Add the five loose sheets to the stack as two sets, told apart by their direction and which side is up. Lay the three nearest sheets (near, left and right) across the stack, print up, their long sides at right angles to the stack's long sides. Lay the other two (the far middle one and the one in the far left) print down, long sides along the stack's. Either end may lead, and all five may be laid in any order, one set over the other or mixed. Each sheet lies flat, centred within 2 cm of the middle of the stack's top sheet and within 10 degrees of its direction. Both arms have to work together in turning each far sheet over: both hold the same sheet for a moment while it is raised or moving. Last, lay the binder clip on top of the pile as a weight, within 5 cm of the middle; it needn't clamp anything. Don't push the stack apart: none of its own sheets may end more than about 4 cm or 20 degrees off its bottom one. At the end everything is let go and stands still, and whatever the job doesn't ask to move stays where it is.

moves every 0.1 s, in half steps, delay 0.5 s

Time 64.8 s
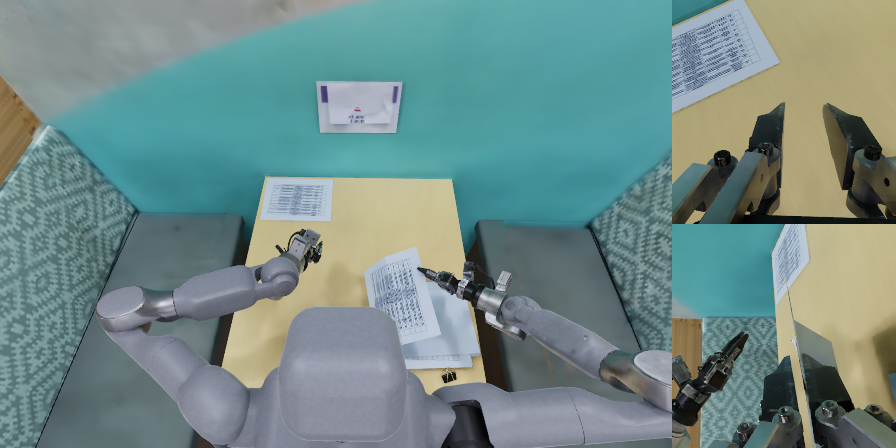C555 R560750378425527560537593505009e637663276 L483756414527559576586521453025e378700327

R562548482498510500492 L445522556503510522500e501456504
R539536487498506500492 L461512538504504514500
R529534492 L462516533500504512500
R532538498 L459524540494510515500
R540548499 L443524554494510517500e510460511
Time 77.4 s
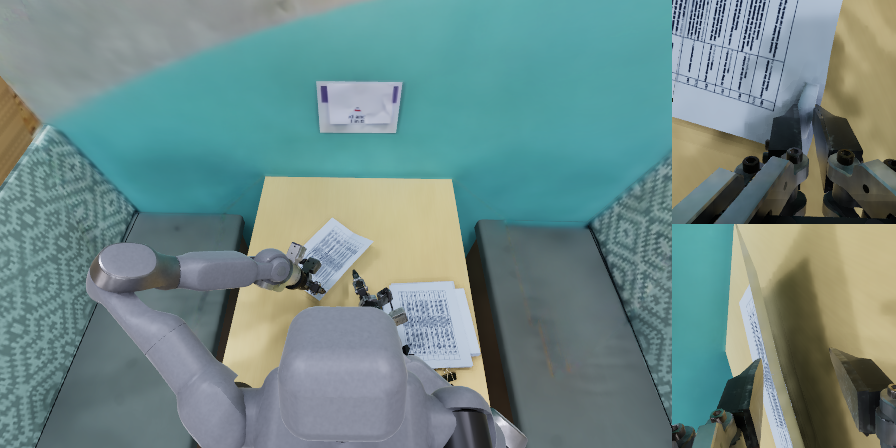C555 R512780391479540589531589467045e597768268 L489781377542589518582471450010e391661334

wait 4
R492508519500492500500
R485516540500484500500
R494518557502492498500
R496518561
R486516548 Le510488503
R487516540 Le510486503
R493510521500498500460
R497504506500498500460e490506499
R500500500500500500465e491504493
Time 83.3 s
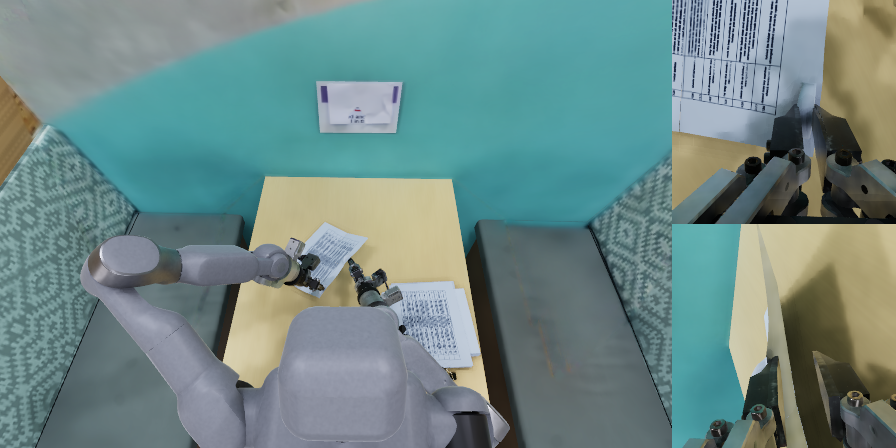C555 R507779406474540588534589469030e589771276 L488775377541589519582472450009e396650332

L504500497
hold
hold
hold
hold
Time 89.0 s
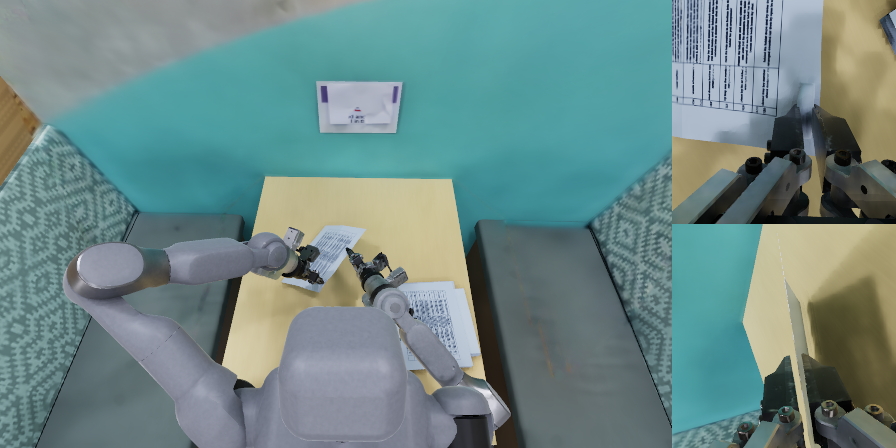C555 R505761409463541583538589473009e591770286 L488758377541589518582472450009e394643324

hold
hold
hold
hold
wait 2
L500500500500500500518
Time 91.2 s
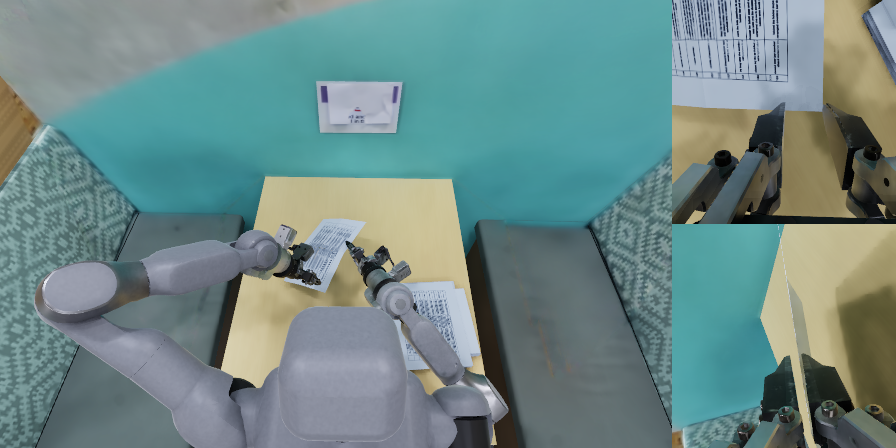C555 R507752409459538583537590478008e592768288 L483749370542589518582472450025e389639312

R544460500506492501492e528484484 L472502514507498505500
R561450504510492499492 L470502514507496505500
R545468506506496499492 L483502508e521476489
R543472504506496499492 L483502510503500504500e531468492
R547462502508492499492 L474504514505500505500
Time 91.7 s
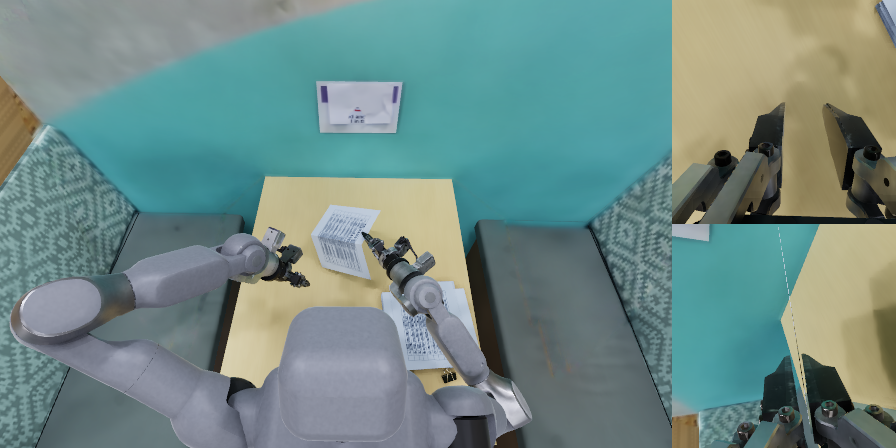C555 R517742409453532582538591486008e603763285 L476747370538590522584477450025e389634303

R563452506508494499492 L470502520507498505500
R545470506 L483500512e524478495
R543472506506496499492 L480500517502498502500e532474498
R543464502506490499492 L467502525503498506500
R541476507531488463492 L464504529505500507500
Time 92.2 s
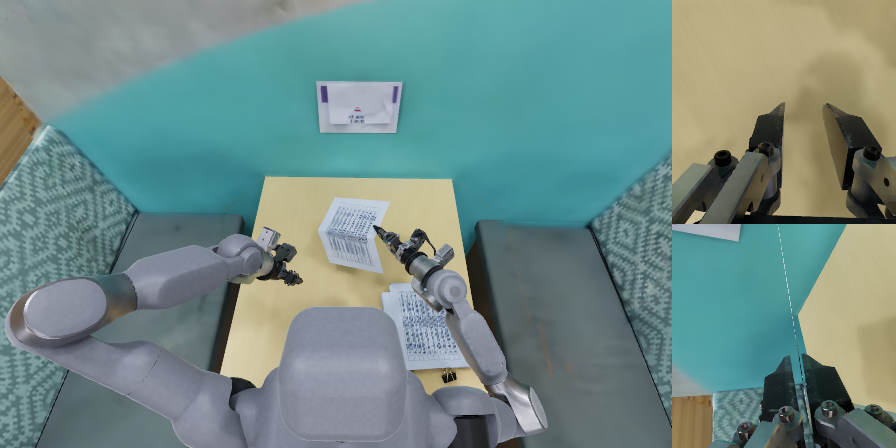C555 R529729409445526580539592497008e610757283 L469748373533590528585484450025e394628300

R521492507557482428492 L469502526503502506500
R497508496559476417492e569418487 L471504524501502504500e527482508
R495512495557474416492e581394487 L471504526501502504500e536478511
R497516494559474411492 L469504526501504508500
R497512496559476415492 L473502526501504506500
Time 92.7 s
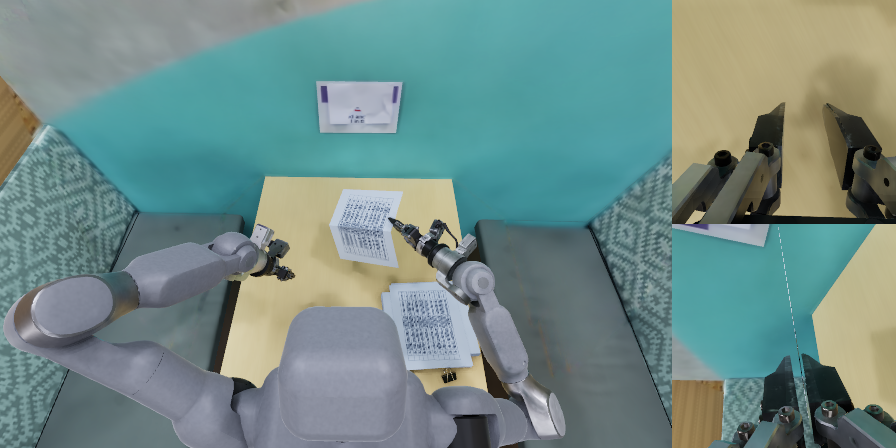C555 R538721410443521579548587512009e618749281 L464748378530590531586489450025e397625300

R497512496557476416492e546404500 L477504523499504504500
R497510496559474415492e538410501 L479504523499504504500e533486518
R499508496561474413492 L479504521501504504500e541480517
R502512498559476415492 L477504521501504504500
R511522474535484445492 L478506519499504504500
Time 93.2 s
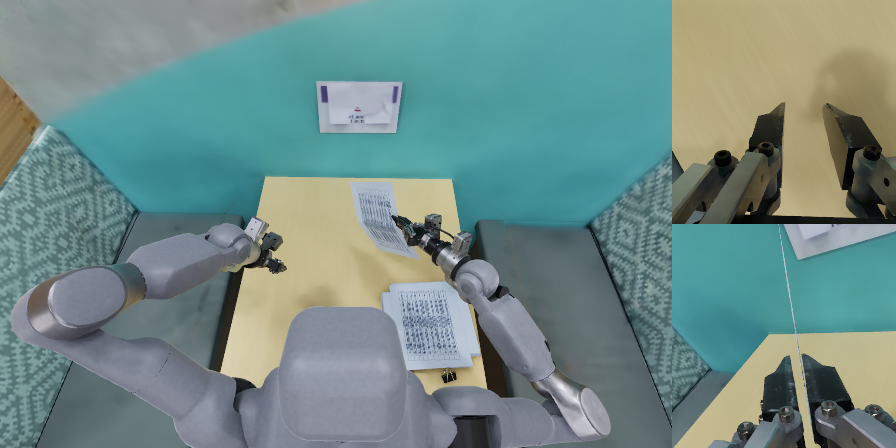C555 R539722410442520579581509557009e631731279 L457748384527591531584493447025e402623302

R522536451512494472492 L480504519e522494517
R528546440507496479492 L484504514498502502500e526490513
R528550436505496479492 L483504512501502504500
R532554435503496477492 L487504512
R529556432503494477492 L489504510500502502500
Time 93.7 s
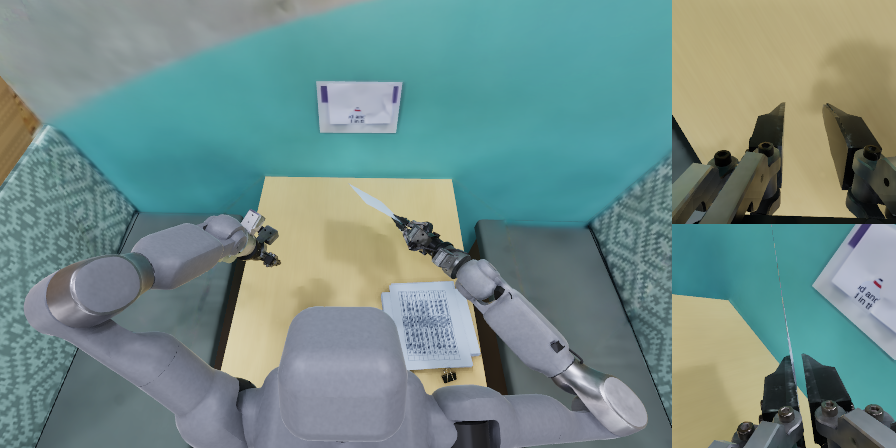C555 R540723408441521578547431555008e639710277 L453749389525592529582496443025e407621305

R531556433503496477492 L489504510
R533556433503496477492e469380498 L489502510500502502500e515496510
R520540457500498486492e480428503 L493502505e519494508
R521540459500498486492 L494504501
R525538448506496483492 L498504498
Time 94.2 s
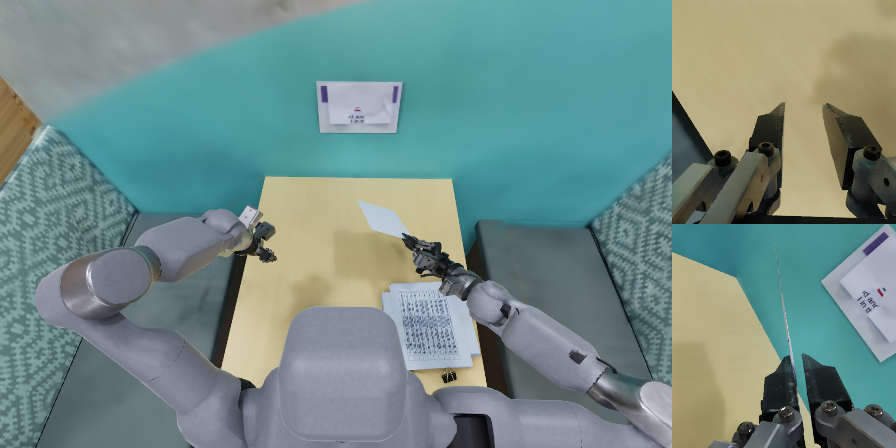C555 R547730394442523578533419549008e641680268 L450749392524593529581498442025e410620307

R532548435504496481492
R522536457498500488492
R520536457500500488492
R523536446506498483492
R530550435504498481492
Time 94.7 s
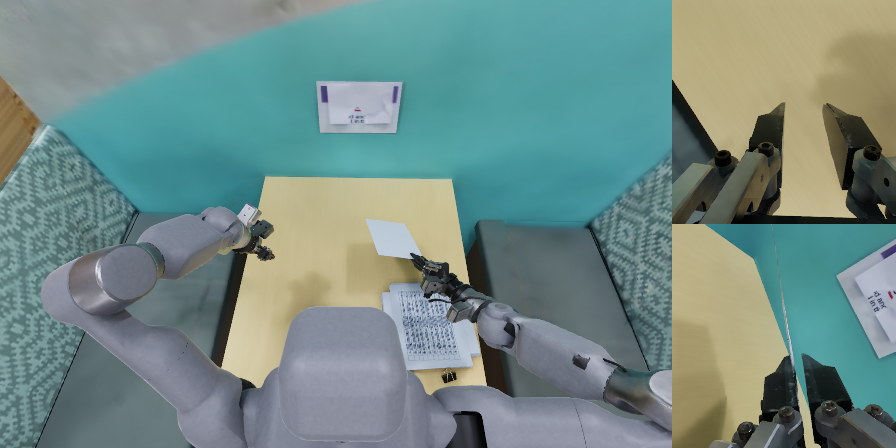C555 R553739381444527578517411543008e635658267 L448749393523593529581499441025e412619308

R519534459501498490492
R518536457499500494492
R519538447503500492492
R523552434499500490492
R514536456497500494492
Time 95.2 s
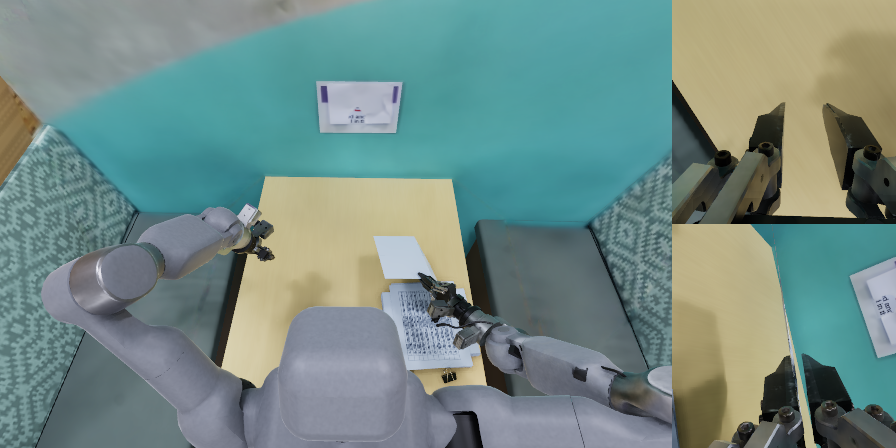C555 R558745370445530578505408538008e631650267 L448749393523593529581498441025e412619308

R513538458
R509542448
R510556436 Le510496503
R510560440 Le510496503
R508566442
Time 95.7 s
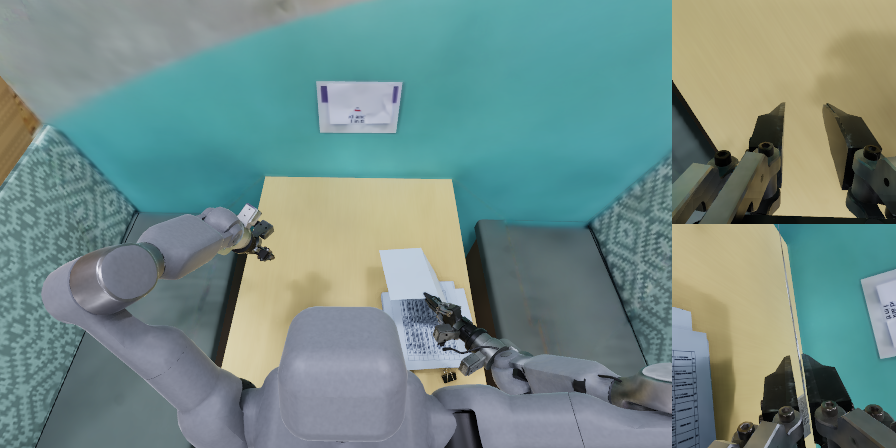C555 R561753359447531578499407536008e631649270 L448750393523593529581498441025e412619308

R507550461
R505552463
R505558461
R506550469
R504550469
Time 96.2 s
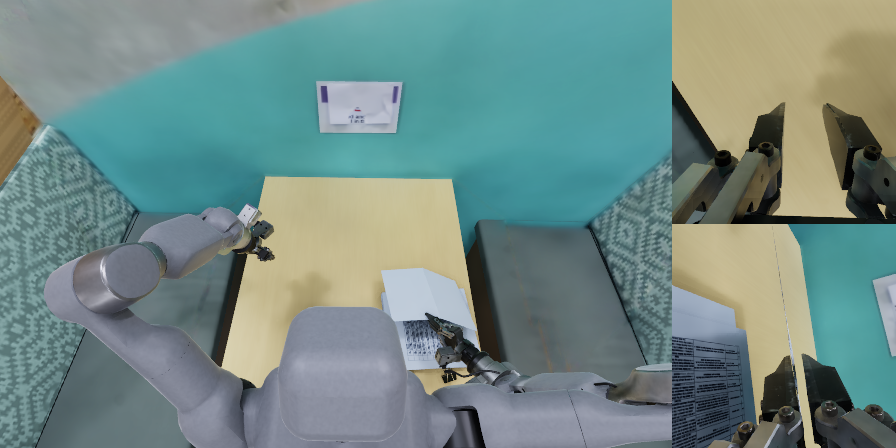C555 R563764346447531579498407536008e634656272 L448750393523593529581498441025e413619309

R503560465
R504550469
R505540475
R503538477
R504530481498500500522
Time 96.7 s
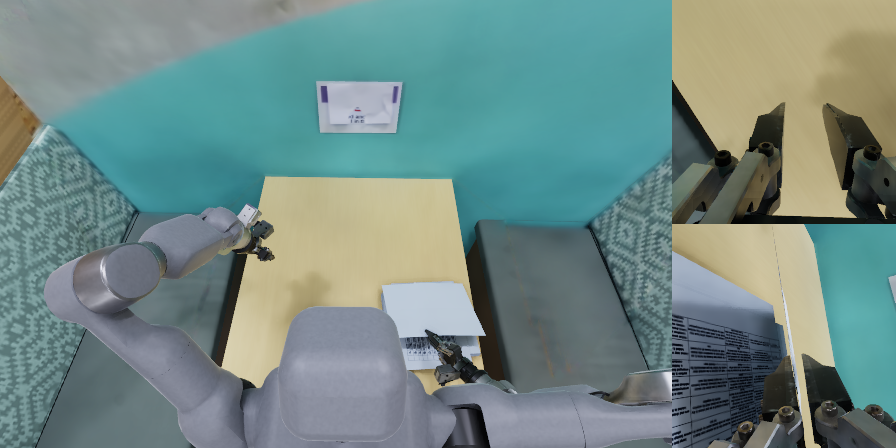C555 R563774340447531579498407536008e638667273 L448750393523593529581498441025e413619309

R505514489498500500522
R503506494498500498518
R501506494498500498506
R501506494
R501506494
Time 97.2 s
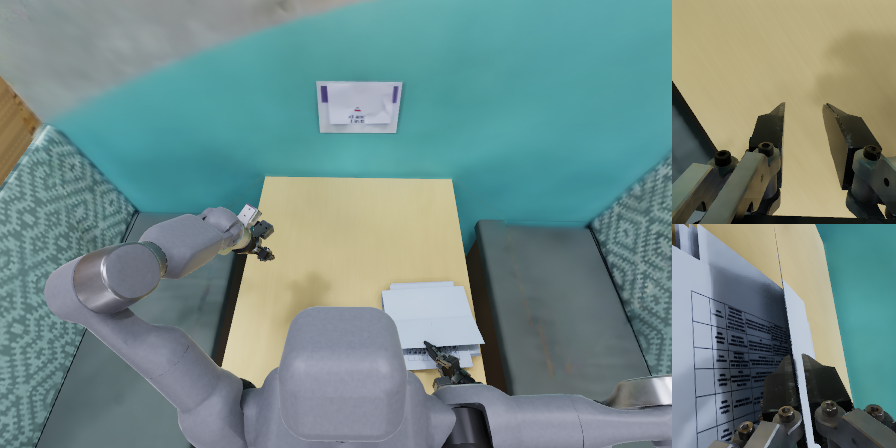C555 R563783335447531579499407536011e640676272 L448750393523593529581498441025e413619309

R501504496
R502506482486500500500
R502508467474500500500
R500506458466500499500
R500506454462500499500
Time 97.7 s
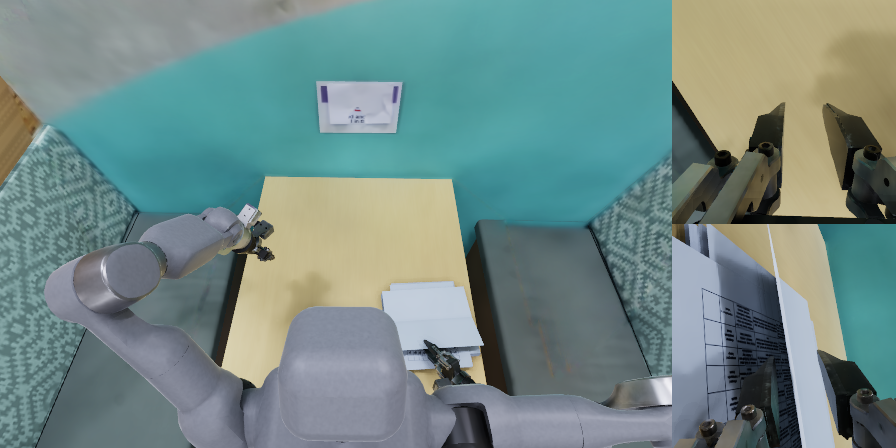C555 R563784334447532579499407537029e640675272 L448750393523593529581498441025e413619309

R504486457467496498500e463406541
R508468469477492497500e458406544
R505472477486492498500
R505474489494494499500
R505474495498494500500
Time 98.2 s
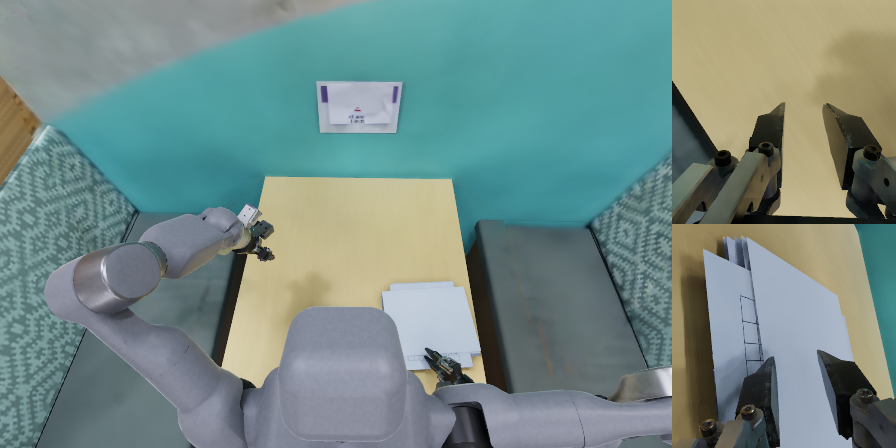C555 R564786325447552567498420560029e636662276 L448750393523593529581498441025e413619309

R506476497
R504482499502496500500
R502484498
R504484499500496500500
R504484499
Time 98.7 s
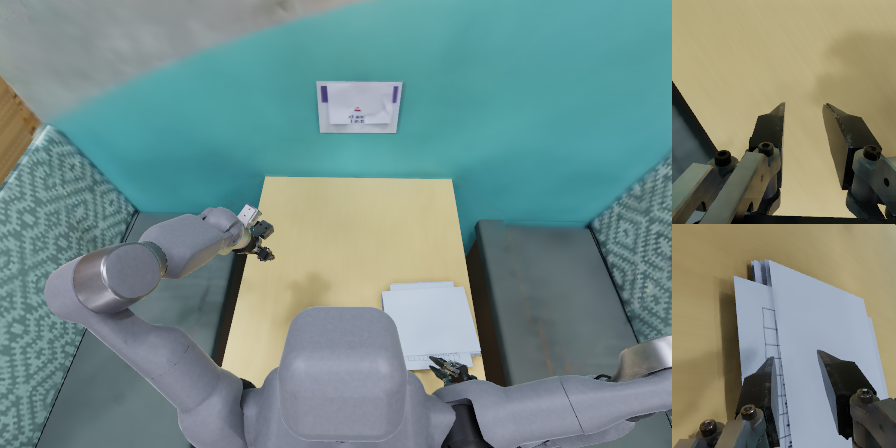C555 R566780320444558559494426567029e630648282 L448750393523593529581498441025e413619309

R502482502
R500488502
R500494502
R498496502
R498498502
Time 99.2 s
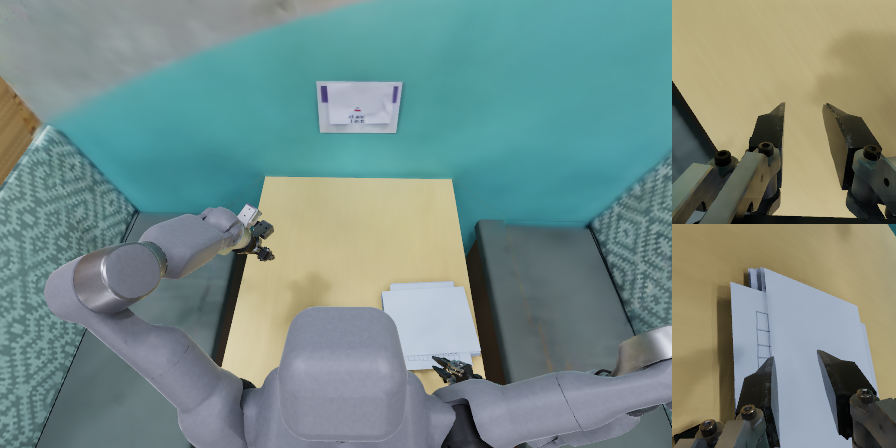C555 R567776319443558557492426567029e626643283 L448750393523593529581498441025e413619309

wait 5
R501498504496504503533
R503498508491510507533
R500498516485516512524
R499498524482520513508
R494498531480522515500
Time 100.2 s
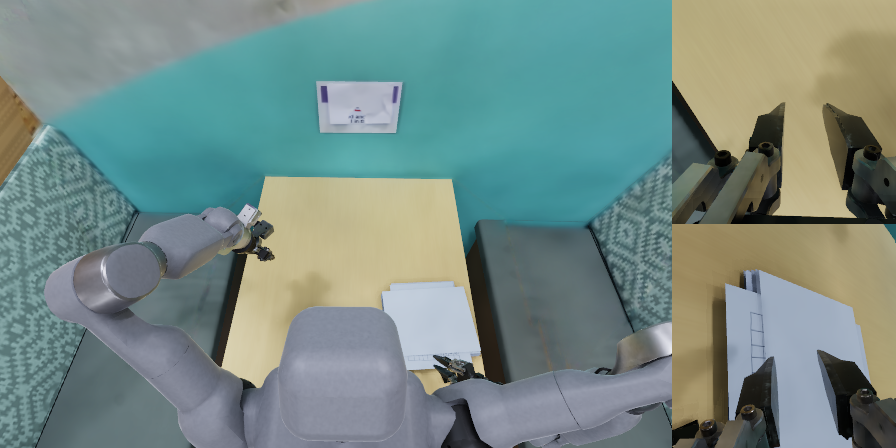C555 R567775320442558558492426566029e624640284 L448750393523593529581498441025e413619309

R490498534480524515500
R488498534480524515500
R488498534480522515500
R490498532480522515500
R490498530480522515500
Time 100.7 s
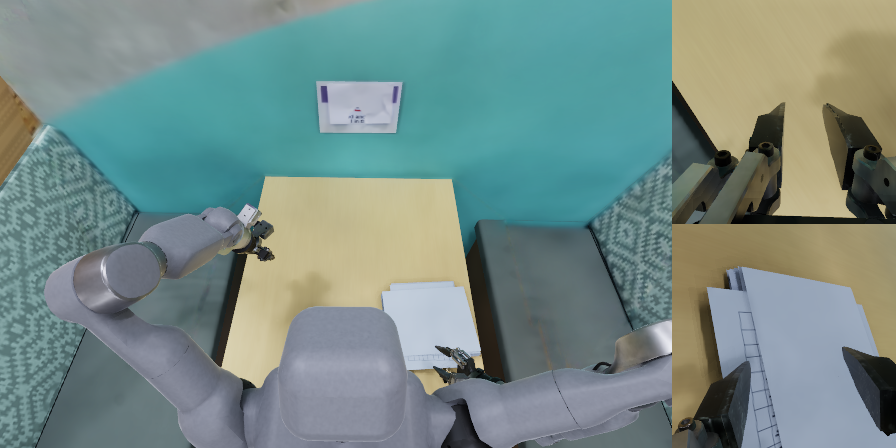C555 R568775324446561559511436576061e623639284 L448750393523593529581498441025e413619309

R491500523480522515500
R493502521480524515500
R498502512480524515500
R499502506482524515500
R507504495482526513500e498494488
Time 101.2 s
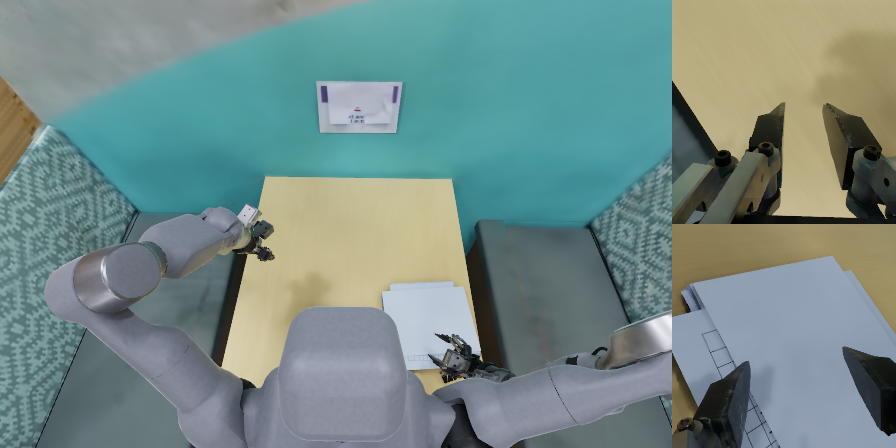C555 R567775332452565559538455581061e620636286 L448750393523593529581498441025e413619309

R508506487482526515500e501496478
R515504480486530514500
R520506469486530514500
R524510456484530516500
R532512449486532514500e509502462
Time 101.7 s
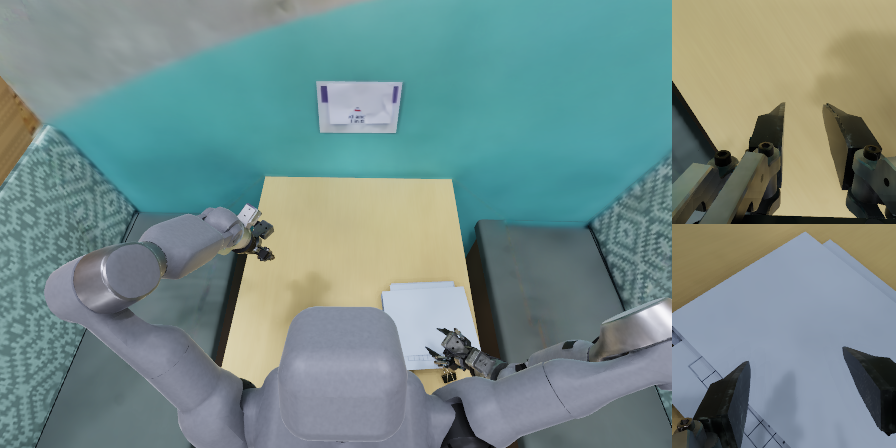C555 R568776335458570557564478574061e618633289 L448750393523593529581498441025e413619309

R535514443486530514500e513504450
R528508452490528513500
R527506464493522509500
R520508469493518507500e507502463
R516508472493514507500e505502451
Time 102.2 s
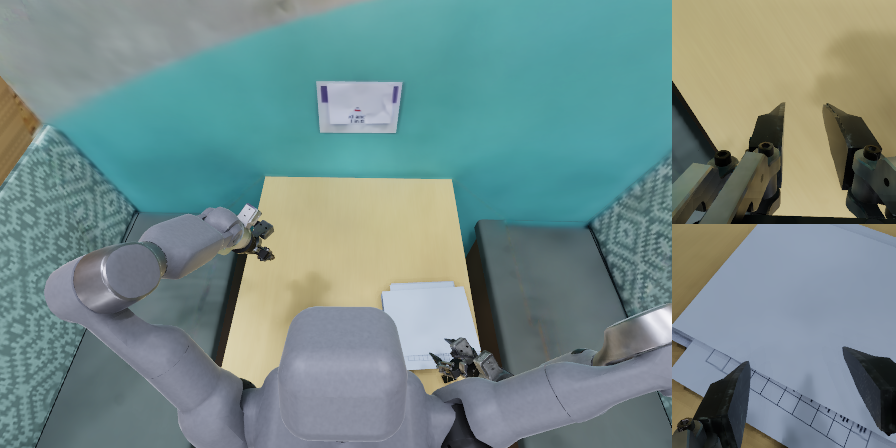C555 R573778327464573559582494557061e618633285 L448750393523593529581498441025e413619309

R516504484495514507500
R516504486497512504500
R510502487497508504500e503502461
R507504489497506504500e501500449
R512500496499508504500
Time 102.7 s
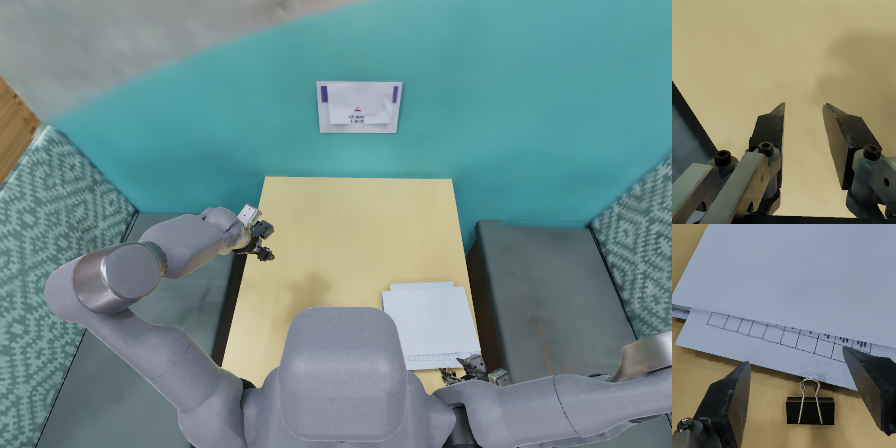C555 R577779317468574559591506542061e620634277 L448750393523593529581498441025e413619309

R511502492497510504500
R511504488495512505500e499502462
R507502493497506504500e497502450
R504498503
R507498505
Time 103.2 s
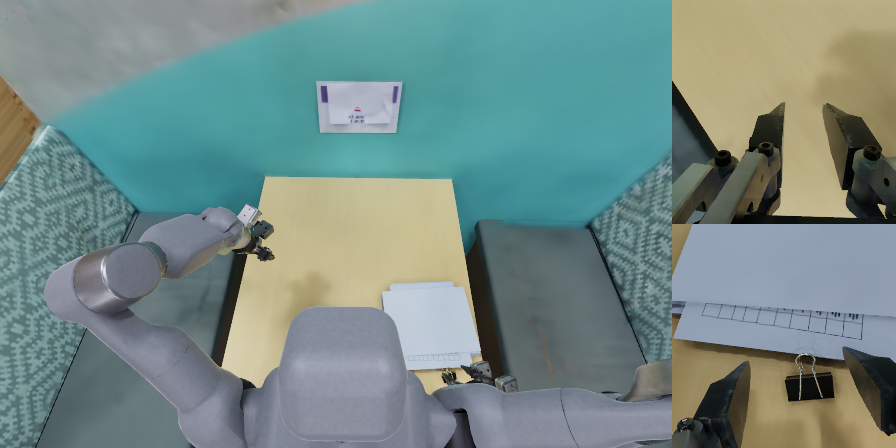C555 R579780314470575559593511534061e620634268 L448750393523593529581498441025e413619309

R504500499
hold
hold
hold
hold
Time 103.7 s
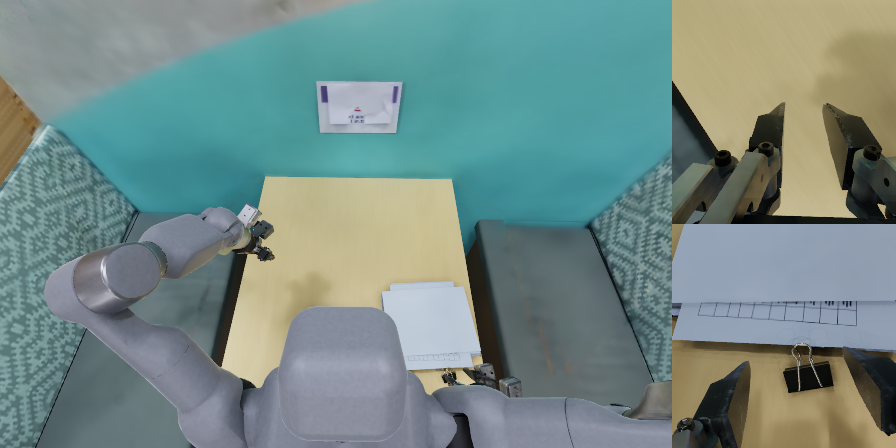C555 R580780313470575559594515529061e620634263 L448750393523593529581498441025e413619309

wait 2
R500522502502502498500
R503544504
R496556503
R498558502e545572486
R496552501e536562485
R498542502
R498524500498502502468
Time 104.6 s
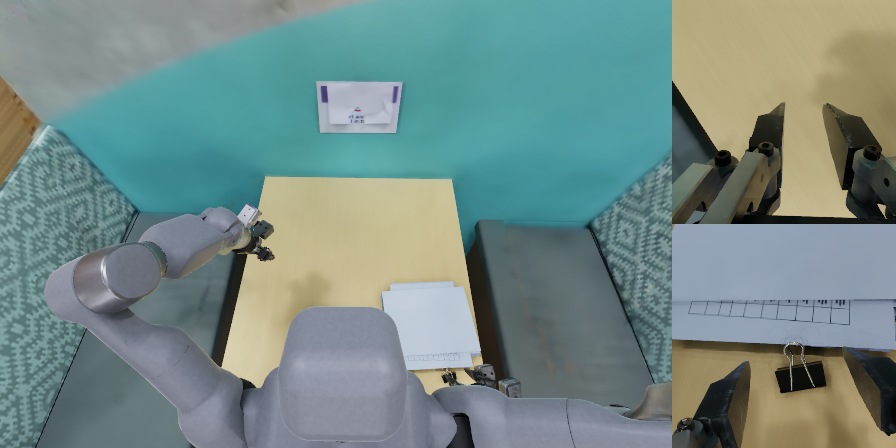C555 R581786313472575560595513529061e625640262 L448750393523593529581498441025e413619309

R500510498498500500468
R498500500500500500476
R500500502500500500489
R500500502500500500489
R498500502500500500489
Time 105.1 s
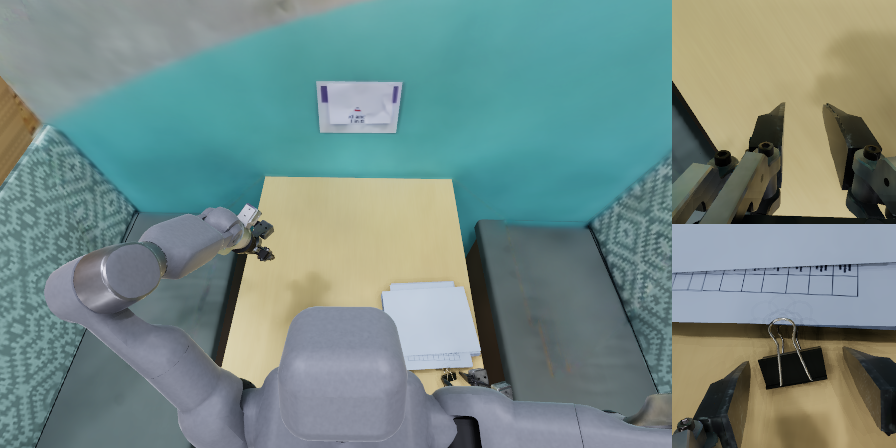C555 R581795313472575560595514528054e632652261 L448750393523593529581498441025e413619309

R500498484
R502494467
R503484461
R502472467
R500458482e464446471
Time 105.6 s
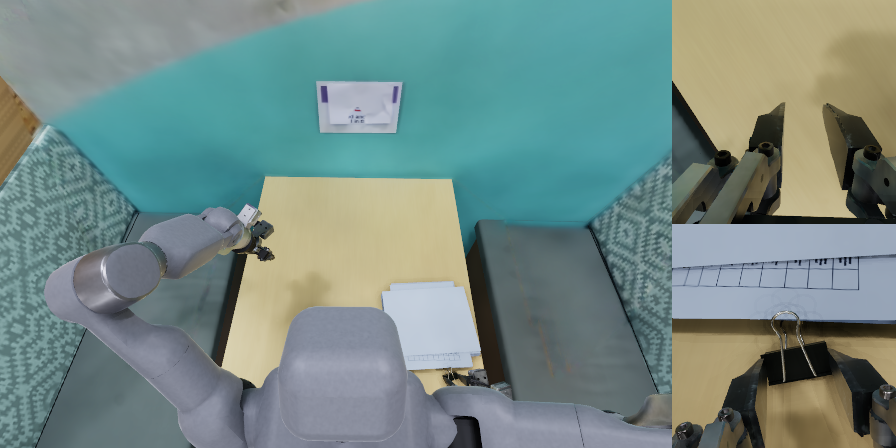C555 R581795313471575560595514528041e631651262 L448750393523593529581498441025e413619309

R501450490e453436462
R504464501
R502488500
R498500498
hold
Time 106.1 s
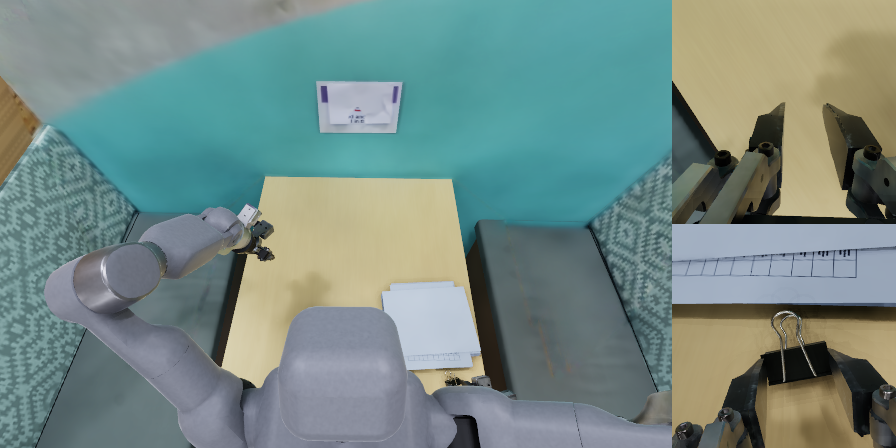C555 R581790307471575559595514529041e629646261 L448750393523593529581498441025e413619309

hold
R494496515500490500490
R490490532500482500490
R492484558502472500490
R489482568502466500490
R490480578506462497490e505510489
R490482578506462497490
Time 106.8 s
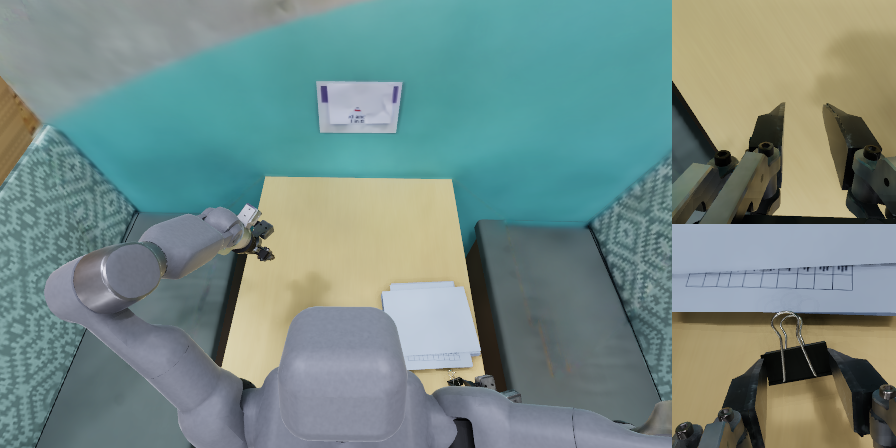C555 R580786307470576558594515530041e624640257 L448750393523593529581498441025e413619309

R489486580504464499490
R488488578504464499490
R487490581504464499490
R486494579504464499490
R487502581504462499490
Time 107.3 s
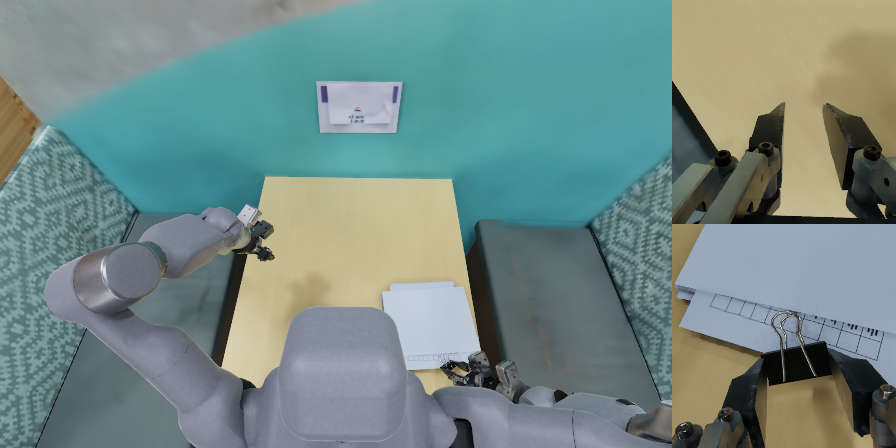C555 R577783321454576546582515556041e625641256 L448750393523593529581498441025e413619309

R488508574504466499490
R491504554504480501490
R491506542502484502490
R493512535500480500490
R491508542502482502490
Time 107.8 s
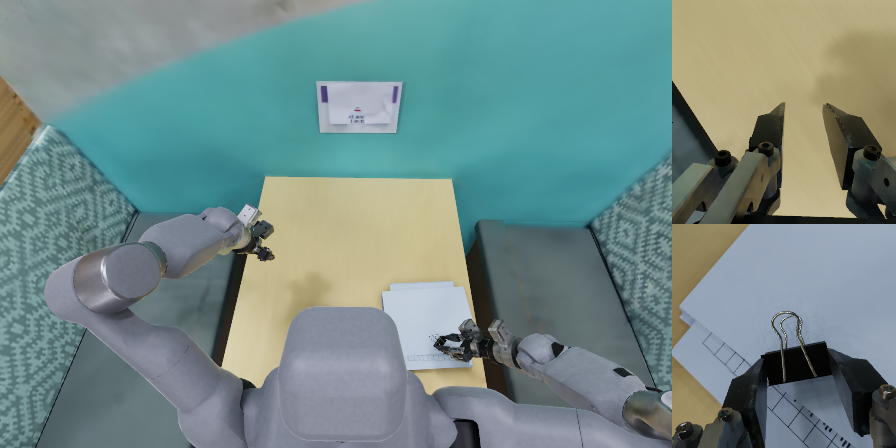C555 R574782337442576529559515579041e632655259 L448750393523593529581498441025e413619309

R496502529502490502490
R497508521500494502490
R498514514500494500490
R496512515500494500490e506532511
R497506508
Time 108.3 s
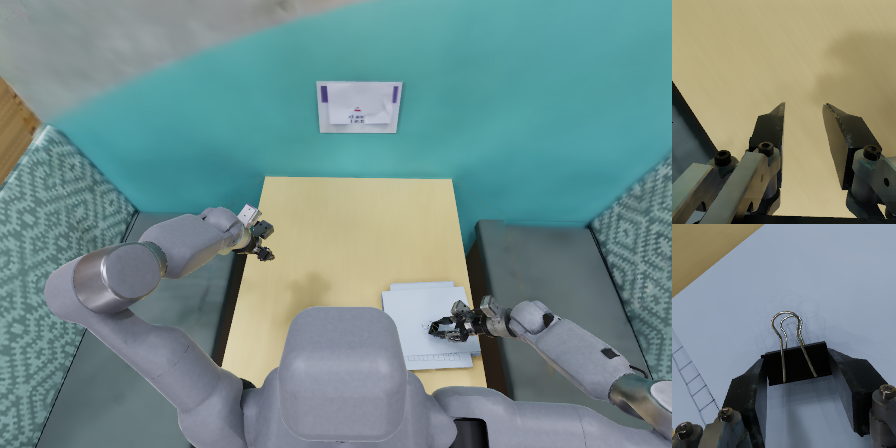C555 R572784347437576518543514589041e639672265 L448750393523593529581498441025e413619309

R499510506
R500514502
R500516502
R500514502
R498510502
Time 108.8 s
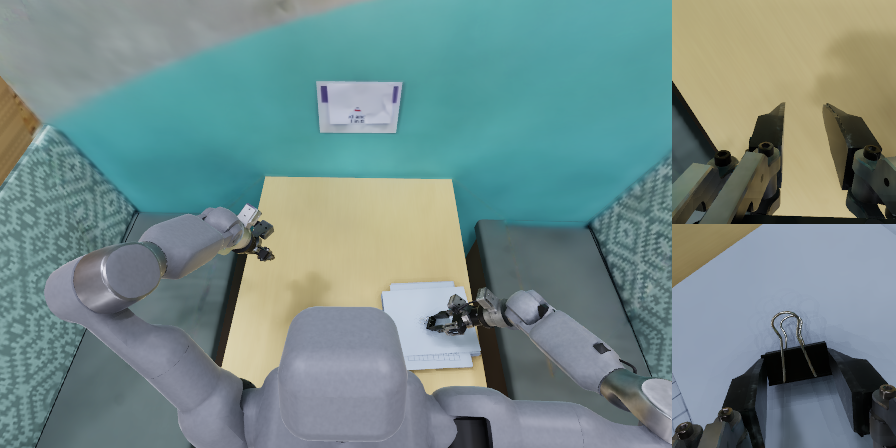C555 R571787351436575515538514591041e641681267 L448750393523593529581498441025e413619309

R500504500
hold
hold
hold
R500500500500500500521
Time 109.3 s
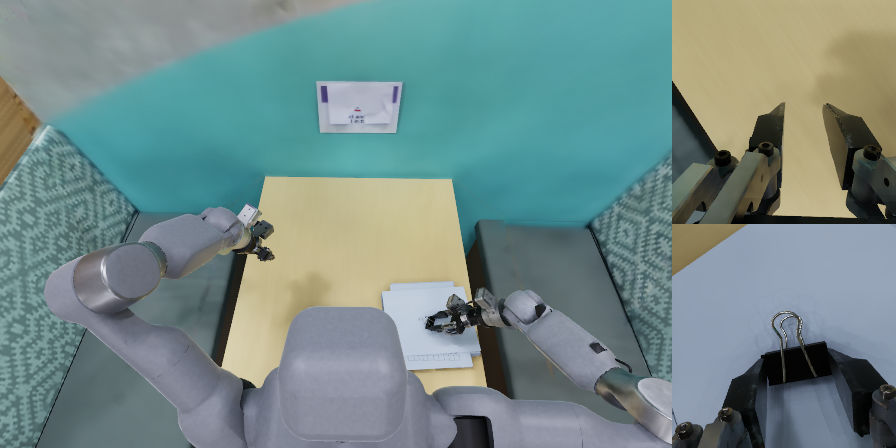C555 R571789352436575515538514591041e641683268 L448750393523593529581498441025e413619309

R500500502500500500522
R500500502500500500518
R500500500500500500506
hold
hold
hold
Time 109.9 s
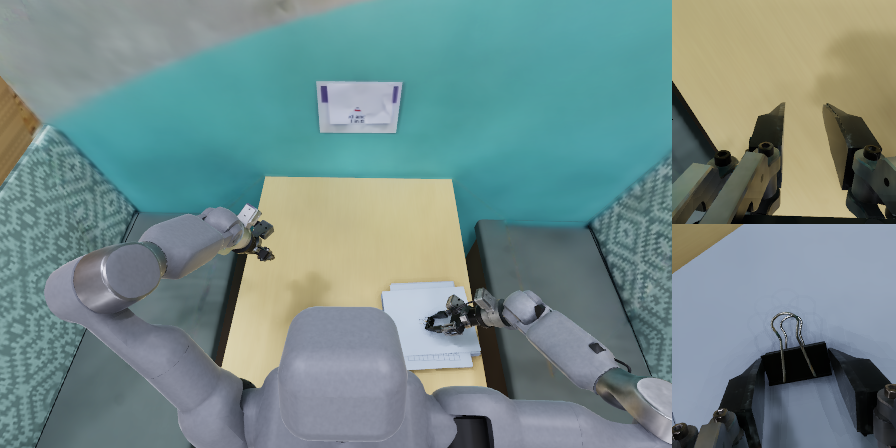C555 R571789352436575515538514591056e641684268 L448750393523593529581498441025e413619309

hold
R500480500
R500460500
R503432504
R503414504
R503408504
R503410504
R503426504
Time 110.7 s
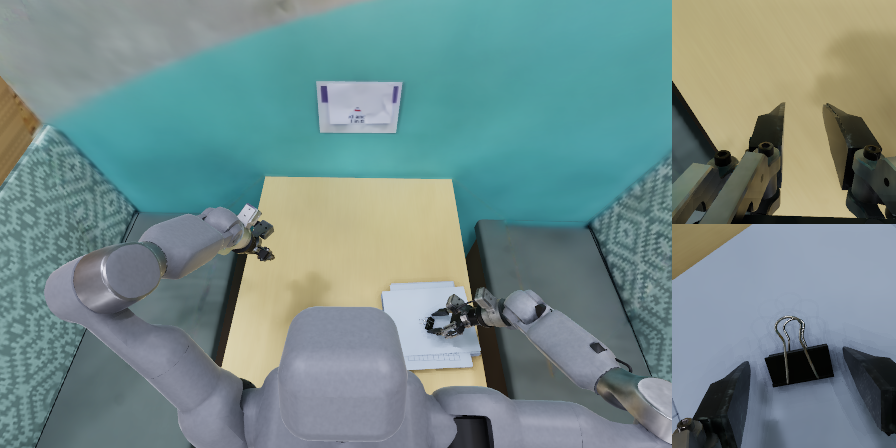C555 R571786351436575514538515591061e641680267 L448750393523593529581498441025e413619309

R505442505
R503470504e491474495
R503488504e496484499
hold
hold
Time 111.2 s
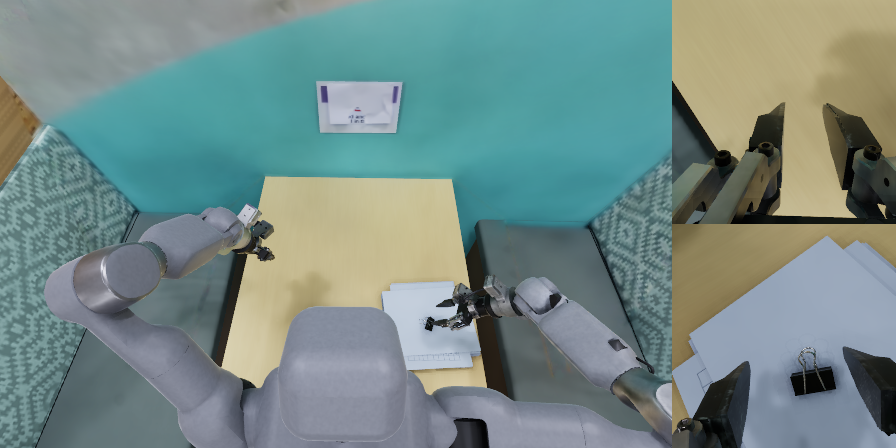C555 R571766351436575514538515591061e639669263 L448750393523593529581498441025e413619309

hold
hold
hold
hold
hold
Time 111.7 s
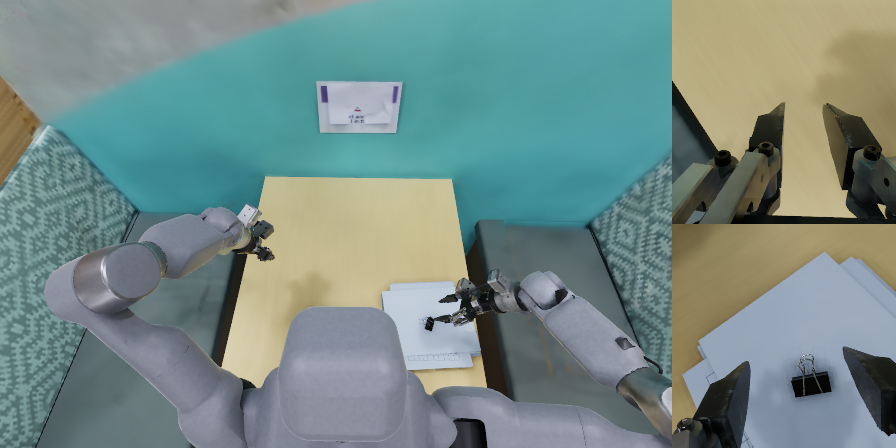C555 R571762352436575515538514591061e637665262 L448750393523593529581498441025e413619309

hold
hold
hold
hold
hold
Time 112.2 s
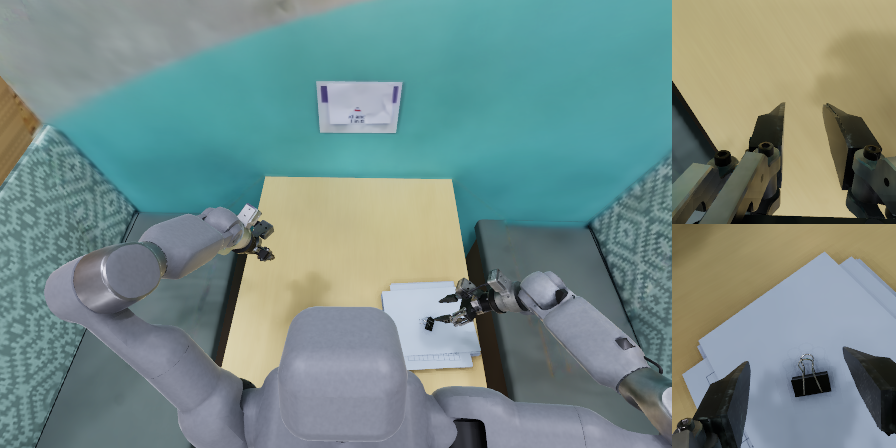C555 R571762352436575515538514591061e637665262 L448750393523593529581498441025e413619309

hold
hold
hold
hold
hold
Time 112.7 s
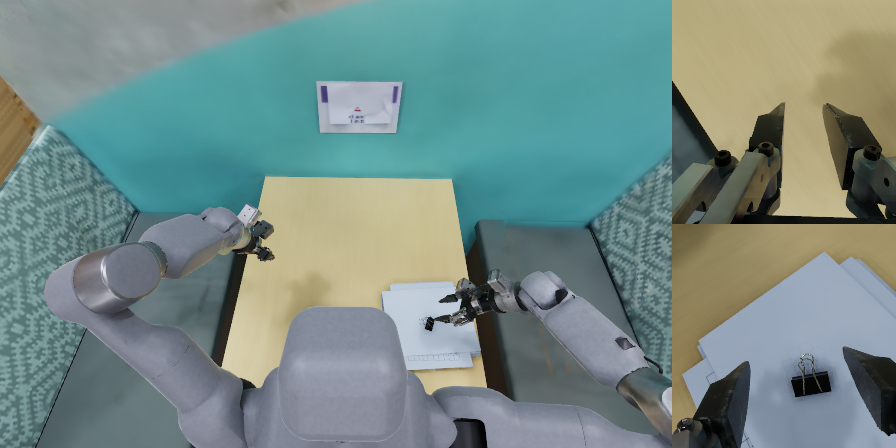C555 R571762352436575515538514591061e637665262 L448750393523593529581498441025e413619309

done
